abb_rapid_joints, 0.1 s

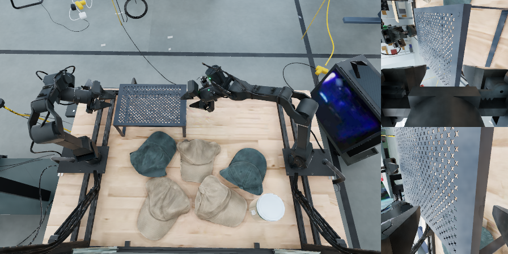R joints -33 113 81 -5 -29 72, 225 36 159, -2 84 -54, -2 -54 -84, 67. L joints 105 82 52 -74 59 17, 216 370 171, 13 -86 -50, -3 50 -87, 67. Camera -294 14 1016, 42 1 -91, 2 -100 0
T_ROB_R: MoveAbsJ [-33.0,112.7,81.2,-5.2,-29.0,71.7], vmax, fine, tool0;
T_ROB_R: g_MoveTo 67.0;
T_ROB_L: MoveAbsJ [104.9,81.8,52.0,-73.9,58.7,16.9], vmax, fine, tool0;
T_ROB_L: g_MoveTo 67.2;

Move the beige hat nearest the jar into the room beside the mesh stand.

T_ROB_R: MoveAbsJ [-33.0,113.0,81.5,-5.6,-29.0,71.4], vmax, fine, tool0;
T_ROB_R: g_MoveTo 67.7;
T_ROB_L: MoveAbsJ [99.0,80.1,55.2,-76.8,55.7,11.1], vmax, fine, tool0;
T_ROB_L: g_MoveTo 67.3;
